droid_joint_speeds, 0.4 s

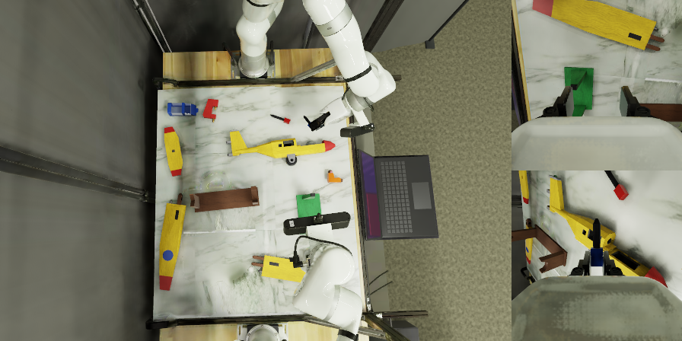R joints 56 7 -54 -34 76 48, -213 -223 142, 62 23 -75, -69 -30 -66, 16. L joints -24 -26 -50 0 75 -30, -151 214 283, 0 0 -100, 100 9 0, 55. Camera 16 134 1284, -1 -17 -98, -100 3 0

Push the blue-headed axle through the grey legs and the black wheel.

[-0.01, 0.02, -0.06, -0.05, 0.16, 0.28, 1.00, 0.00, 0.00, 0.00, 0.00, 0.00, 0.00, 0.37]
